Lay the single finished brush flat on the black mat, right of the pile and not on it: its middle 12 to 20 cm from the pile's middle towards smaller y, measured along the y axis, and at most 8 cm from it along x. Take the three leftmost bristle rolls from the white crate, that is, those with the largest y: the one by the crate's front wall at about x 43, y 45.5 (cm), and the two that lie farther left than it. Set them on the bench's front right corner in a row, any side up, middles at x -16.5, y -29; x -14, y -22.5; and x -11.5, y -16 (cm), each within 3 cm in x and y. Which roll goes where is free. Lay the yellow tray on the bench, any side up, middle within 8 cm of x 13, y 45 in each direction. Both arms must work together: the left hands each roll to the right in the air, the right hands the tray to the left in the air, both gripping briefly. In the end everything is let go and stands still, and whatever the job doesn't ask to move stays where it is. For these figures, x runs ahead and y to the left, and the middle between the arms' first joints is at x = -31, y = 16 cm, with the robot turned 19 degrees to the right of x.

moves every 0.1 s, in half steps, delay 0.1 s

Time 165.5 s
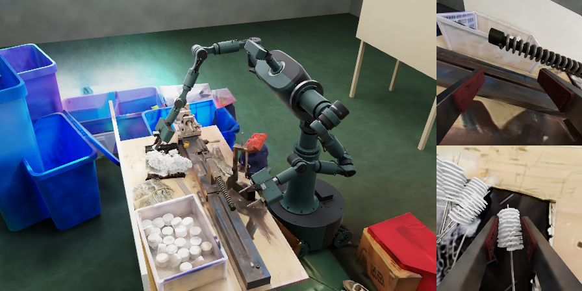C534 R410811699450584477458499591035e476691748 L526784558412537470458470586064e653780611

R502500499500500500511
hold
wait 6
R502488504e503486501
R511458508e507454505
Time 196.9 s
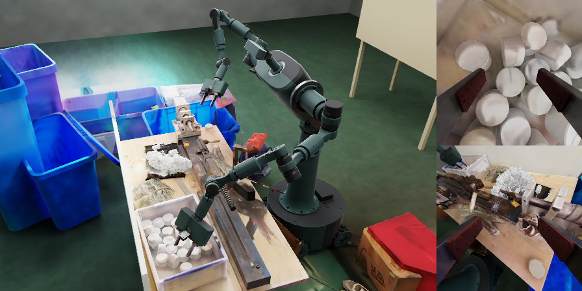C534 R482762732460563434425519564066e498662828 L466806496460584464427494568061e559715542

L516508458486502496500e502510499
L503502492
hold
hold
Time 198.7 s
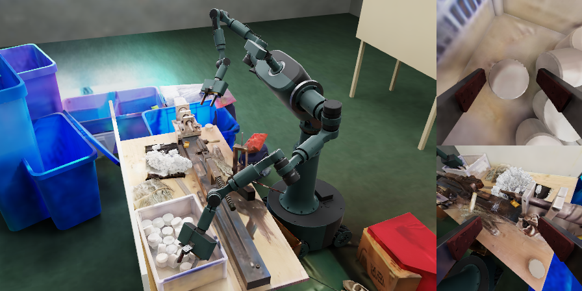C534 R482762732460563434425519564066e498662828 L466811491460582459428500569061e557722545

L500508500
L501510502
L500508500
L500506500
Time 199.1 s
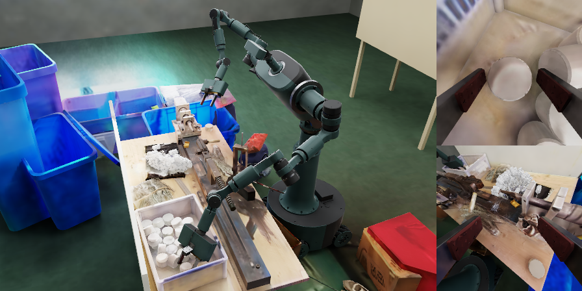C534 R482762732460563434425519564066e498662828 L466812491460582458428500569061e557724546

L500502500500500500493
L500500500500500500493
L500500500500500500485
L500500500500500500485
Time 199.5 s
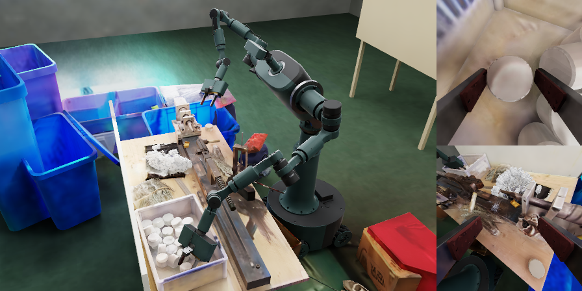C534 R482762732460563434425519564066e498662828 L466813491460582458428500569049e557724547

L500500500500500500485
L500500500500500500493
L500500500500500500493
L498500501500500500493
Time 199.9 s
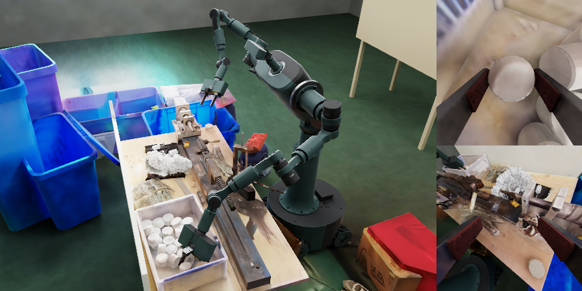C534 R482762732460563434425519564066e498662828 L466813491460582458428500569049e557724547

hold
hold
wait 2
L504488498505496502490e509486486
L506450503520488508490e524454460
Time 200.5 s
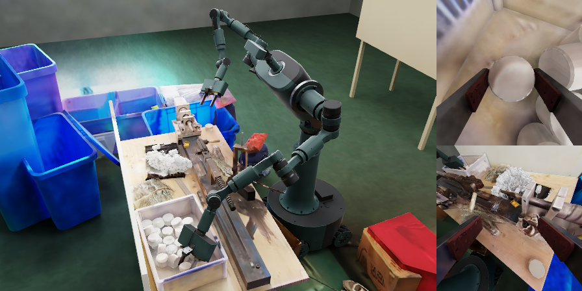C534 R482762732460563434425519564066e498662828 L466813492460582460428499569049e559721544

L507404517535482515490e545424435
L502368529542484521490e560414430
L501362536537490519490e562426442
L501400527524494512490e543454466
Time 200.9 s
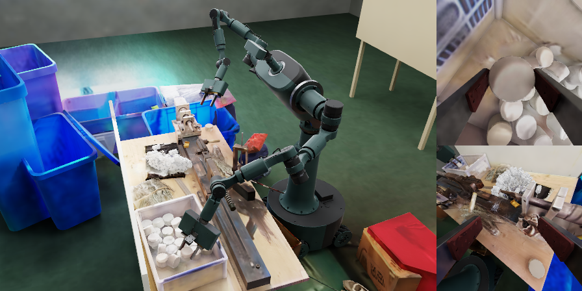C534 R482762732460563434425519564066e498662828 L467790498454586479422472556049e567710534

L498456510510498506490e518482486
L498490501
hold
hold
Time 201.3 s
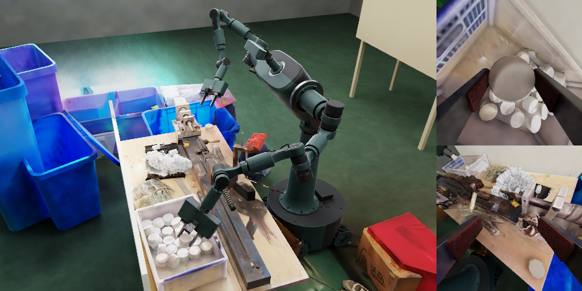C534 R482762732460563434425519564066e498662828 L466782500451585482423467554049e570705532

hold
L472498549508504507490e492502506
L407490687530516523490e473510521
L361464863560528536490e450518542
L418472751542520523490e466514529
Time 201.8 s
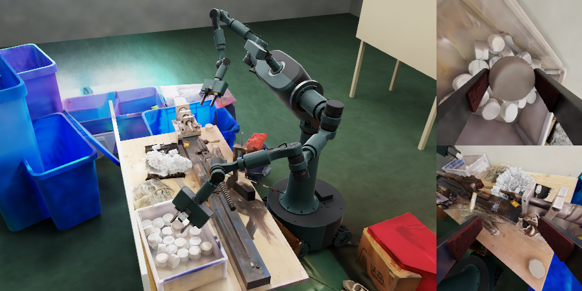C534 R482762732460563434425519564066e498662828 L449779540437578508435443550049e567707535

L449440810556524520490e460520539
L464448741547516516490e468516530
L500404844567528515490e455524548
L505418746553520510490e470518534
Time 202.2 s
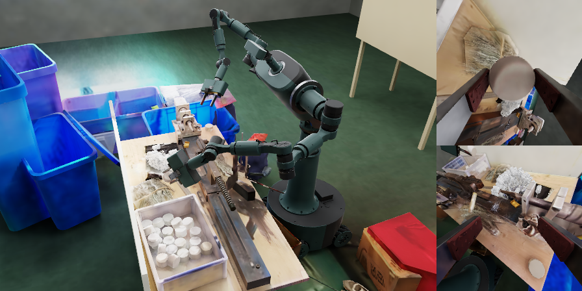C534 R482762732460563434425519564066e498662828 L442766598432559544450419530049e559711542

L559376813571530506490e461524550
L548400715555518501490e475520534
L591374732558528499490e471524544
L620330744575528492490e470528550
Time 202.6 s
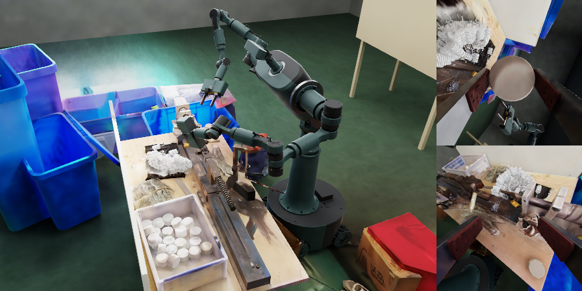C534 R482762732460563434425519564066e498662828 L454741652442529576455411499049e552715551

L606372675554524492490e477522542
L539454556519510497490e492510515
L506494511
hold
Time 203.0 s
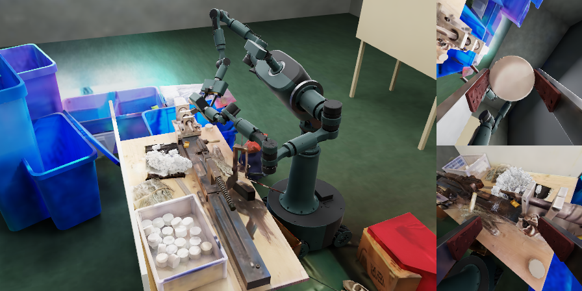C534 R482762732460563434425519564066e498662828 L467724675452512587451414484049e549718556

hold
hold
R491498496499500503500e494500492
R469488480491500509500e478504480
R444474455482500517500e461512464
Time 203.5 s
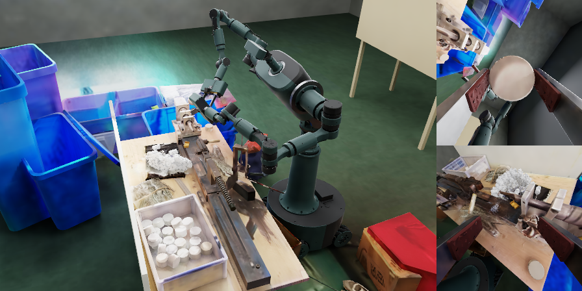C534 R479760731457560432425519564066e496663825 L467724675452512587451414484049e549718556

R433460429471496522500e445522448
R438442404459492521500e435534437
R455428386449488518500e432546432
R479416380437482513500e432560427
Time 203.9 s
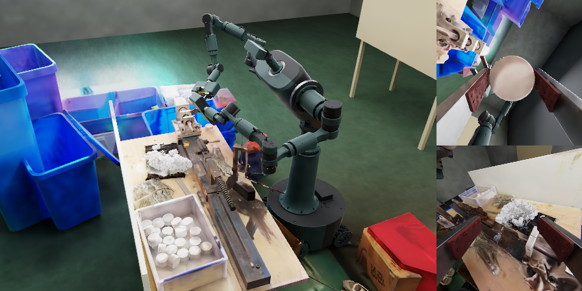C534 R466747711454529416419525553066e484669813 L467724675452512587451414484049e549718556

R505416389435478505500e440568430
R519418408438476499500e452570439
R524428431444478496500e464566449
R524448456456482494500e474556459
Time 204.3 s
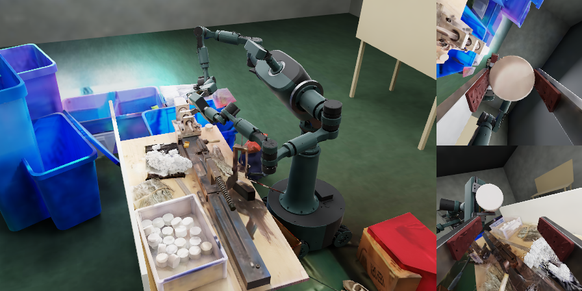C534 R468729690469485406413543522066e474682801 L467724675452512587451414484049e549718556

R516470478475488495500e486534478
R507490492491496500500e495512491
hold
hold
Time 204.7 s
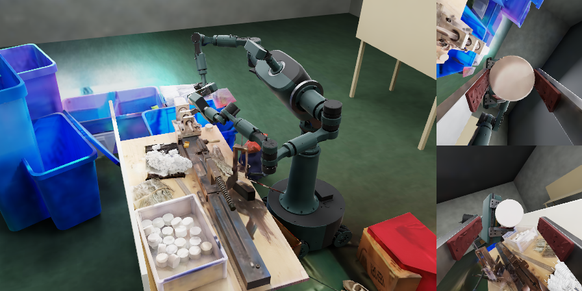C534 R471725687474475407413547512066e471687795 L467724675452512587451414484049e549718556

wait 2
R492496472e496500480
R481488422e490500442
R483484412e491502437
R496490454e497502468
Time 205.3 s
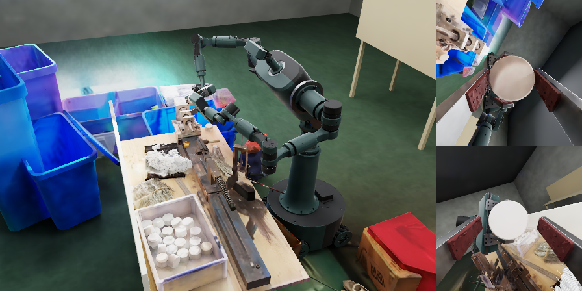C534 R468722675474474407412546512066e470688790 L467724675452512587451414484049e549718556

R502496490
hold
hold
hold
R500502500499500498493
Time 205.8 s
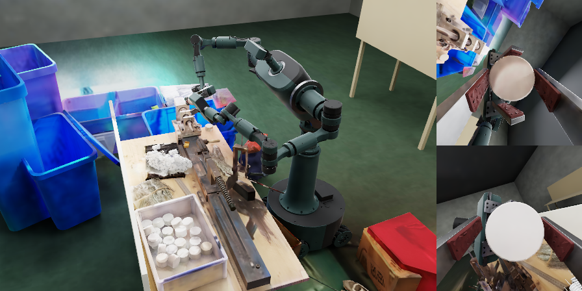C534 R468722674474474407412546511066e469688787 L467724675452512587451414484049e549718556

R500502500499500498493
R500500500500500500485
R500498500500500500485
R500500500500500500485
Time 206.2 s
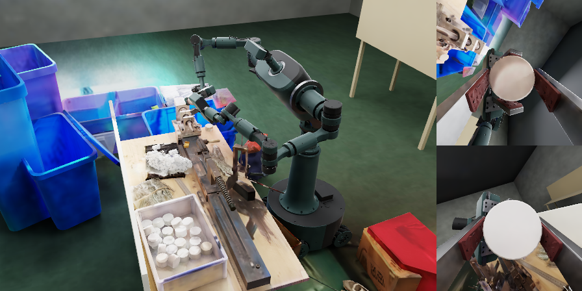C534 R467723674473474407413547512049e469688787 L467724675452512587451414484049e549718556

R500502500500500500485
R500500500500500500485
R500500500500500500493
R500500500500500500493
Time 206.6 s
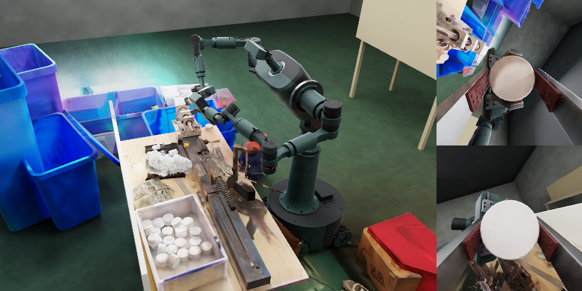C534 R467723674473474407413547512049e469688787 L467724675452511587451414484049e549718556

R500500500500500500493
hold
hold
hold
L500500500500500500530
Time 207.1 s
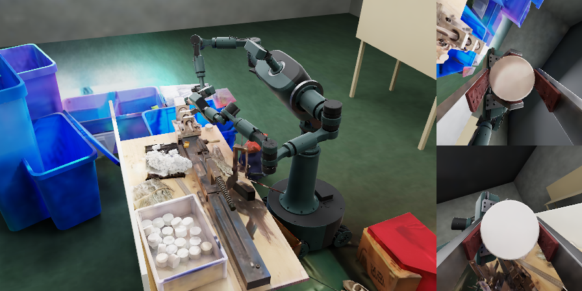C534 R467723674473474407413547512049e469688787 L467724675452511587451414484049e549718556

L500500500500500500530
L500500500500500500518
hold
hold
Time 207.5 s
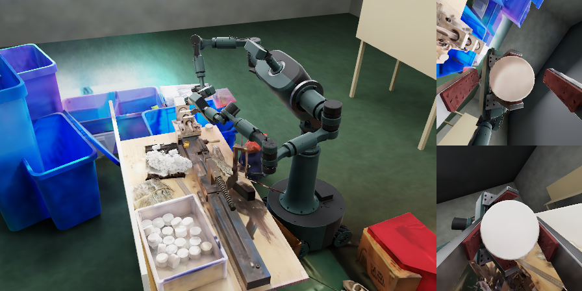C534 R468723674473474407412547512049e470687789 L467724675452511587451414484078e549718556

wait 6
R494504510504504498490e502496512
R479516534515512494490e508484545
R470530563527518488490e519472583
R474536588535522481490e534464611
R492530601535522477490e548464626
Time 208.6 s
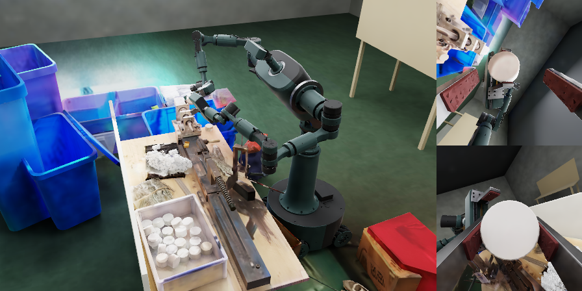C534 R463729686461494408419550531049e474683802 L467724675452511587451414484078e549718556

R516520598531516472490e560470627
R534508582524510472490e565476610
R541498560515506476490e556486586
R528494532506502486490e536494551
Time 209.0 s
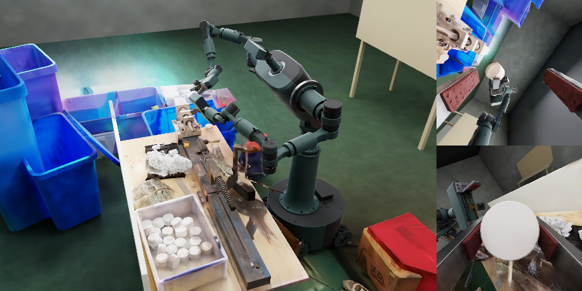C534 R469732703455520413433557548049e484678823 L467724675452511587451414484078e549718556

R509498513e515498519
hold
hold
hold
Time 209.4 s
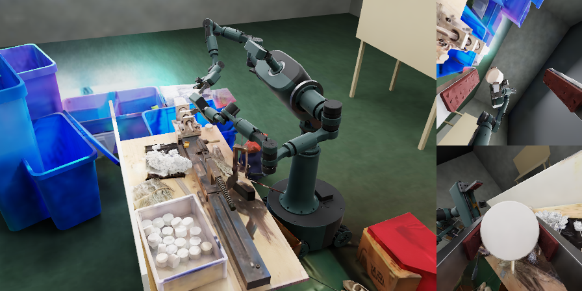C534 R471732705456522413434557549049e486678825 L467724675452511587451414484078e549718556

hold
R508526498507498501490e491500487
R526598498528488501490e471502459
R552682509553474502490e454504425
R572736539569462507490e444508394
R580752580578454511490e446512372
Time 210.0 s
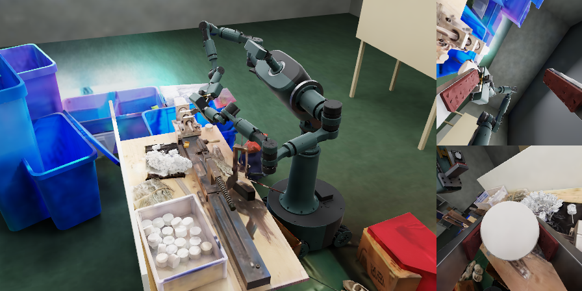C534 R480766708468550419424537553049e480679813 L467724675452511587451414484078e549718556

R567732618580450514490e459512370
R543688633573448518490e471512377
R518630619556456516490e484512402
R506572580532472510490e493508440
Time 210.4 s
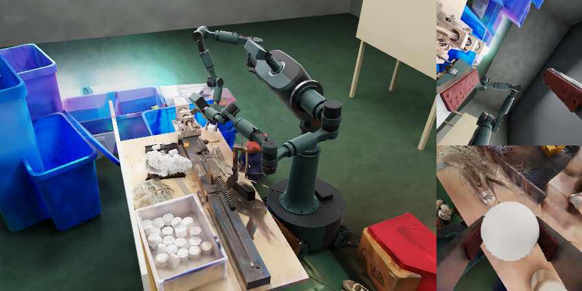C534 R490809736485585450405501530049e473681790 L467724675452511587451414484078e549718556

R502524529511490503490e498504479
R500504504
hold
hold
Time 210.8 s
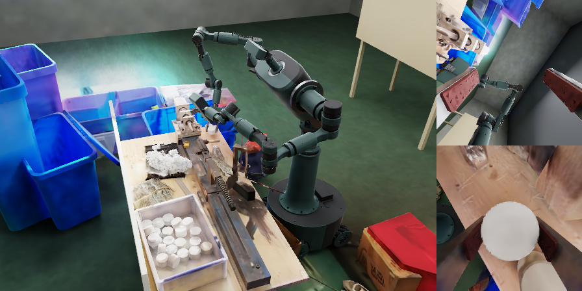C534 R490811738485586452404499528049e472682785 L467724675452511587451414484078e549718556

hold
R502502499
R502506499
R500508500
R500508500
R500508500
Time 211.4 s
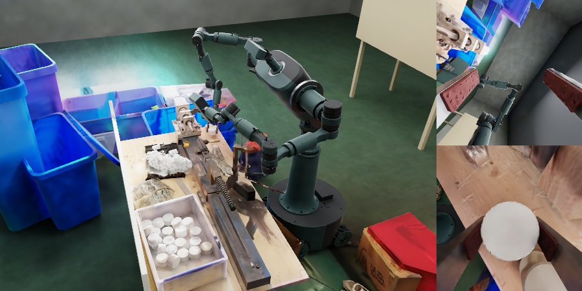C534 R490812738486587452404499528049e472683785 L467724675452511587451414484078e549718556

R500508500
R500508500
R500508500
R500508500
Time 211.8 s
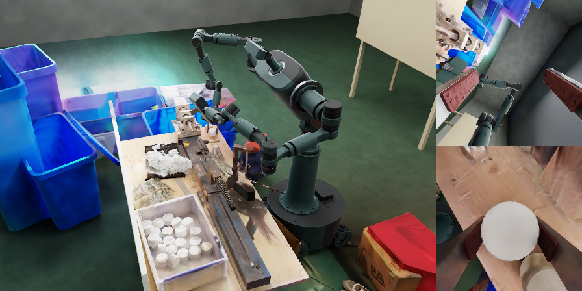C534 R490814738486587452404499527049e471685784 L467724675452511587451414484078e549718556

R500508500
R500508500
R500504500500500500519
R500500500500500500519
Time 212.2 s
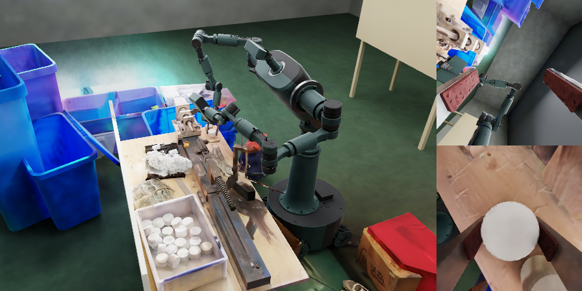C534 R490815738486587452404499527058e471686784 L467724675452511587451414484078e549718556

R502500499500500500508
hold
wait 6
R497484499498502501500e505486509
R498438496493510499500e516450539
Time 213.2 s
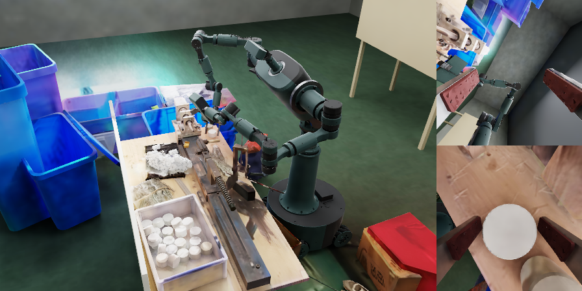C534 R490814738485586452404499528067e472683787 L467724675452511587451414484078e549718556

R503388489483520498500e535416574
R511356474474524498500e553404596
R520346460469522496500e566412603
R523360458470516498500e566430592
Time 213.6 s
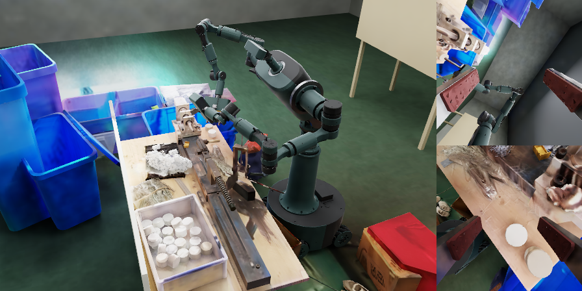C534 R494782732478575438410509543067e481668802 L467724675452511587451414484078e549718556

R516412471479508500500e545462555
R507466487493504499500e518486522
R501494497
hold
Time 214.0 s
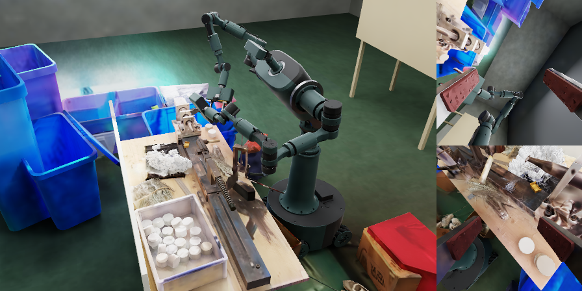C534 R495774729477572434411512545067e487662810 L467724675452511587451414484078e549718556

hold
hold
L495510491496498502500e502494495
L485534467482498505500e503486489
L473562435465500507500e509476482
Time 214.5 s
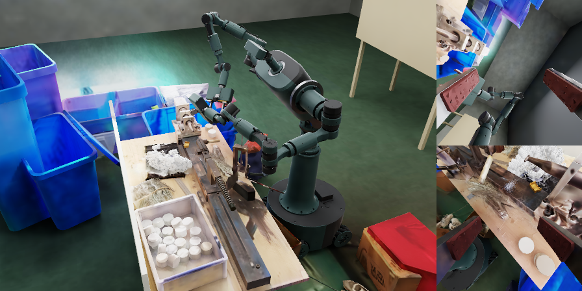C534 R495774729476572434411512545067e487662810 L466729672452516586451413489078e550716555

L464584401452500507500e512468476
L462594368445502507500e515462469
L469592342439506505500e519458467
L482578324442508501500e523458466
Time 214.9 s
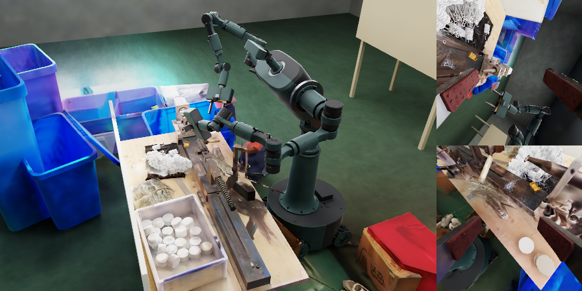C534 R495774729476572434411512545067e487662810 L459750640453551572457415532078e554708548

L498564316445512499500e527458465
L512548322453514497500e528460467
L523530338463514495500e526464473
L528516365471512493500e524470476
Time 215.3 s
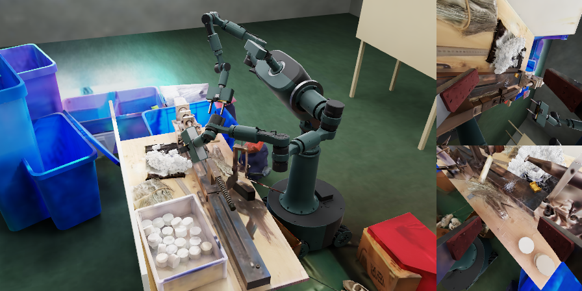C534 R495774729476572434411512545067e487662810 L461760607461572558460430560078e558702543

L526506400479510495500e518478483
L517500441489504497500e512486489
L507500478e504496495
hold
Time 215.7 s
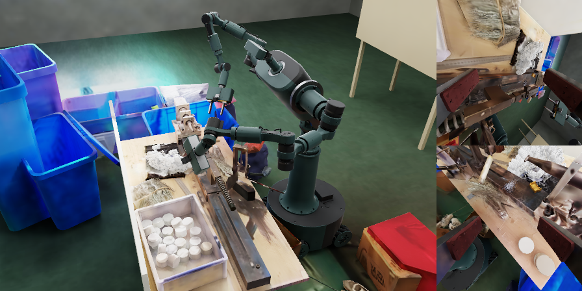C534 R495774729476572434411512545067e487662810 L465761592465578552461438568078e561698540

hold
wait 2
L495516478496500500500e500506500
L490556417482500500500e499516498
L497604344467500497500e501528497
